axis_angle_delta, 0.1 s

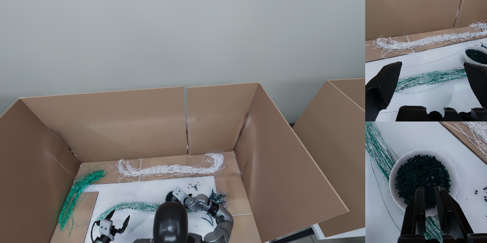R 257 6 83, 42 51 -75, 77 -64 0, 12. L 156 288 179, 91 -33 -26, -33 -94 4, 82. Camera -67 -36 1089, 68 0 -73, -2 -100 -2

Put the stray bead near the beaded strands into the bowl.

right position: -2.5 -2.3 0.0; rotation: 0.01 0.04 1.00 4.0; gripper: 1.2
left position: 0.0 0.0 0.0
